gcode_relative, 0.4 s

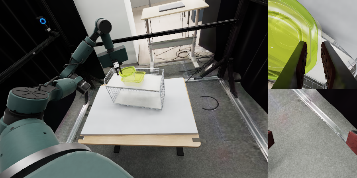R 597 -410 -20, 58 -1 -81, -5 -100 -2, 86. L 571 598 329, -2 -6 -100, -86 51 -2, 15. Base. Head 44 49. Camera 243 35 768, 42 60 -68, 67 -71 -21

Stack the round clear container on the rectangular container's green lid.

T2 G91 G1 X34.1 Y7.4 Z0.7 A3.7 B-0.6 C-0.3 S0.0
M100 (base) 0.0 0.0 -0.1
